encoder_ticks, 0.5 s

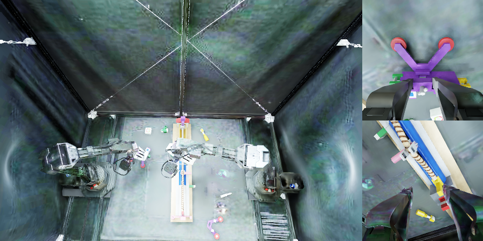R joints -12 24 -24 2 91 -69, 85 -6 188, -4 -7 -100, 51 85 -9, 42. L joints 28 -11 48 7 46 138, 150 243 56, 12 -6 -99, 43 90 0, 30. Camera -208 17 1216, 45 -1 -89, 2 -100 2
1917,2321,1774,2074,3088,1261,42,2364,1924,2592,2130,2567,3623,30

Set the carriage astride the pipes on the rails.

1922,2327,1753,2106,3110,1344,42,2339,1880,2562,2138,2630,3600,0
